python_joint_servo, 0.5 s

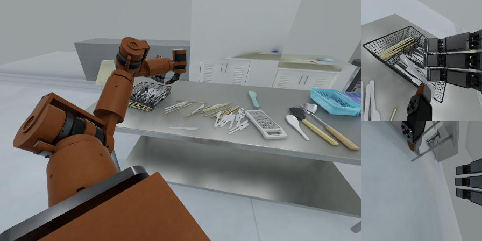R joints 109 -81 -140 -45 -98 95 148, 501 -437 -225, 58 13 -80, -15 99 5, 114, tips -129 -30 147, -227 -163 111, -204 -195 108, -176 -221 95. L joints -36 48 -125 48 -44 -68 119, 587 935 110, -40 -9 -91, -49 86 13, 14, tips -133 69 119, -117 89 115, -87 108 113, -63 132 104. Torso joints 385. Base. Head 53 35. Camera 57 44 513, 50 65 -57, 80 -60 0
right.servo_j([1.900, -1.405, -2.450, -0.793, -1.716, 1.651, 2.581])
right.gripper.move(0.114)
right.move_thumb(-0.129, -0.030, 0.147)
right.move_index(-0.227, -0.163, 0.111)
right.move_middle(-0.204, -0.195, 0.108)
right.move_ring(-0.176, -0.221, 0.095)
left.servo_j([-0.620, 0.841, -2.175, 0.842, -0.767, -1.180, 2.084])
left.gripper.move(0.014)
left.move_thumb(-0.133, 0.069, 0.119)
left.move_index(-0.117, 0.089, 0.115)
left.move_middle(-0.087, 0.108, 0.113)
left.move_ring(-0.063, 0.132, 0.104)
torso.move(0.385)
base.move(0.000, 0.000, 0.000)
head.move(0.924, 0.604)

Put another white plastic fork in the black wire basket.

right.move_index(-0.227, -0.162, 0.111)
right.move_middle(-0.203, -0.194, 0.109)
left.servo_j([-0.653, 0.701, -2.116, 0.728, -0.757, -1.011, 2.235])
left.gripper.move(0.013)
left.move_thumb(-0.133, 0.070, 0.119)
left.move_index(-0.118, 0.089, 0.115)
base.move(0.000, 0.000, 0.006)
head.move(0.922, 0.606)
